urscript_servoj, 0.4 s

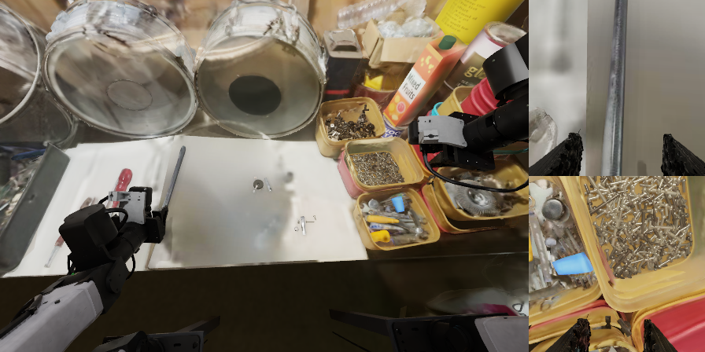R joints 1 94 95 -78 -2 -77, 339 -295 220, 22 4 -97, 96 -21 21, 30. L joints 15 73 17 15 16 12, 308 340 57, 77 -9 -63, -10 -99 2, 45. Camera 102 81 593, 48 -4 -87, -5 -100 2
servoj([0.0199, 1.6442, 1.6621, -1.3555, -0.0373, -1.3486]) # right
rq_move(172) # right
servoj([0.2623, 1.2668, 0.2923, 0.2598, 0.2814, 0.2150]) # left
rq_move(134) # left

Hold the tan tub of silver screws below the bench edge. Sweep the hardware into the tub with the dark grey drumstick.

servoj([0.0653, 1.6921, 1.6716, -1.3507, 0.0024, -1.5051]) # right
rq_move(173) # right
servoj([0.2711, 1.3688, 0.2444, 0.4802, 0.3166, 0.2409]) # left
rq_move(136) # left
